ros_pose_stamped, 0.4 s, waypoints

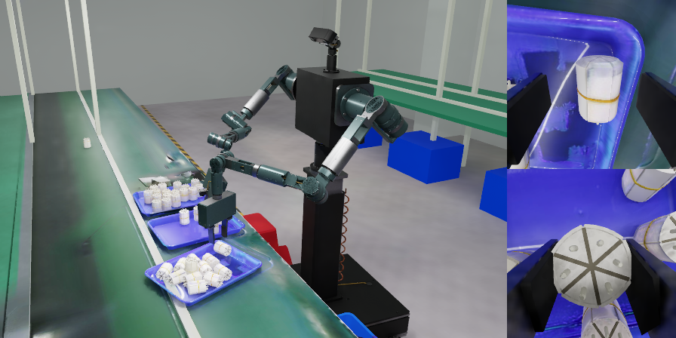R 537 -4 82, 35 -2 -94, -3 -100 0, 36. L 549 213 71, 0 -1 -100, -86 -50 0, 58. Camera 950 1675 884, -32 -88 -34, -94 35 0
right_pose: {position: {x: 0.5372, y: -0.0044, z: 0.0817}, orientation: {x: 0.984, y: -0.017, z: 0.178, w: 0.005}}
right_gripper: {position: 0.0356}
left_pose: {position: {x: 0.5491, y: 0.2134, z: 0.0709}, orientation: {x: 0.867, y: -0.499, z: 0.003, w: 0.003}}
left_gripper: {position: 0.0576}

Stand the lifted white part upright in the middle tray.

right_pose: {position: {x: 0.5376, y: -0.0050, z: 0.0777}, orientation: {x: 0.984, y: -0.020, z: 0.176, w: 0.006}}
right_gripper: {position: 0.0243}
left_pose: {position: {x: 0.5470, y: 0.2129, z: 0.0681}, orientation: {x: 0.865, y: -0.502, z: 0.002, w: 0.003}}
left_gripper: {position: 0.0493}
